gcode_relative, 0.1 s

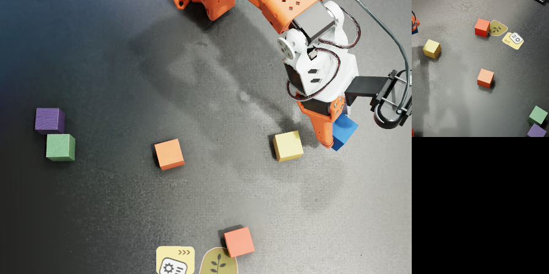R 196 172 79, 37 34 -86, -84 52 -16, 28. Camera 355 48 707, -21 -4 -98, -8 100 -2

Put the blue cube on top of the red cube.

G91 G1 X9.3 Y-4.3 Z2.1 A-0.2 B0.4 C-2.2 S0.0
